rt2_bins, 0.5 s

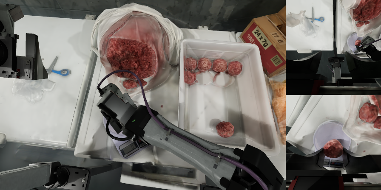R 239 112 67, 37 39 -84, 72 -69 0, 57. L 273 349 310, 47 -2 -88, -1 -100 2, 87. Camera 93 18 691, 37 5 -93, 13 -99 0

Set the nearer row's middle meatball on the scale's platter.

0 127 127 128 128 128 128 27 128 128 128 128 128 128 0
